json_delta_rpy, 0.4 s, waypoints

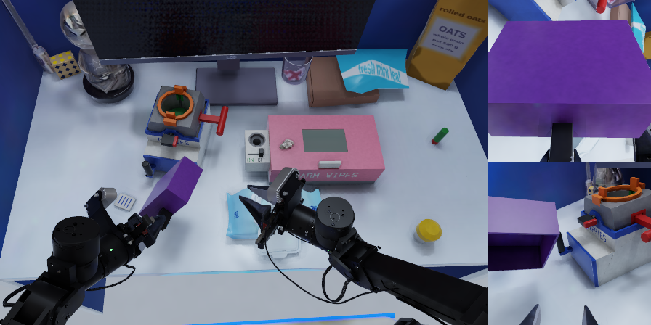R 295 -21 161, 57 81 -16, 78 -59 -21, 29. L 244 151 171, 64 -56 -53, 12 -61 79, 14. Camera 7 20 851, 46 -5 -89, -6 -100 2

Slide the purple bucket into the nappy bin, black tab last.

{"right": {"position": {"x": -0.8, "y": -0.1, "z": -0.1}, "rotation": {"roll": 0.0, "pitch": 0.0, "yaw": 0.1}, "grip": 0.32}, "left": {"position": {"x": -2.7, "y": -25.1, "z": 10.1}, "rotation": {"roll": -12.4, "pitch": 0.1, "yaw": -5.8}, "grip": 0.00}}
